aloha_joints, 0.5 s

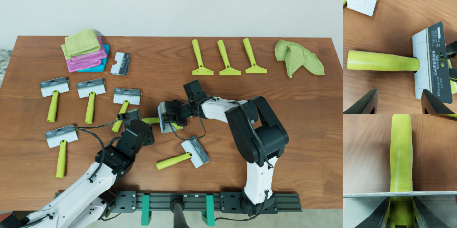R joints 27 124 65 -6 -50 -58, 321 56 19, -11 80 -59, 99 12 -1, 23. L joints -34 65 23 -7 -11 -42, 262 126 92, 65 -17 -74, 12 -94 33, 40. Camera 64 34 794, 34 -1 -94, 0 -100 1
[-0.598, 1.132, 0.407, -0.124, -0.193, -0.729, 0.43, 0.466, 2.166, 1.130, -0.099, -0.871, -1.018, 0.24]

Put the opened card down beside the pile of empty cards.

[-0.611, 1.145, 0.419, -0.125, -0.200, -0.740, 0.44, 0.466, 2.165, 1.129, -0.099, -0.868, -1.018, 0.00]
